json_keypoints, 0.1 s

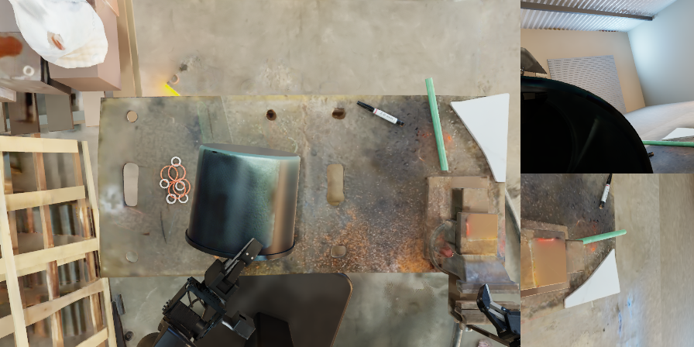R 363 -327 238, 79 21 -57, 27 -96 2, 107. L 257 241 281, 92 -38 1, 9 21 -97, 12. Camera 398 290 1100, 1 -1 -100, 34 -94 2
{"right": {"points": [267.6, -352.9, 306.2, 345.6, -266.4, 236.6, 379.9, -388.3, 238.8]}, "left": {"points": [145.8, 287.4, 280.2, 258.1, 244.6, 265.6, 255.1, 238.1, 296.6]}}

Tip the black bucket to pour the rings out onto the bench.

{"right": {"points": [266.8, -354.7, 306.6, 344.7, -268.9, 236.0, 378.9, -390.7, 239.2]}, "left": {"points": [152.4, 272.8, 270.7, 260.4, 221.6, 256.6, 259.7, 218.5, 276.3]}}
